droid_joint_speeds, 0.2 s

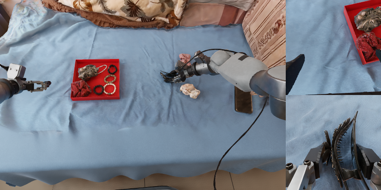R joints -1 64 -78 26 61 12 -50, 617 -171 14, 22 60 -77, 94 -34 0, 46. L joints -38 -11 109 -100 -93 8 -9, 512 412 177, 63 -12 -77, -18 -98 0, 100. Camera 104 29 820, 46 -6 -89, -5 -100 4

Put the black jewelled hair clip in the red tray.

[0.07, -0.10, -0.01, 0.21, -0.02, -0.08, 0.06, 0.62, 0.00, 0.00, 0.00, 0.00, 0.00, 0.00, 0.00, 0.00]
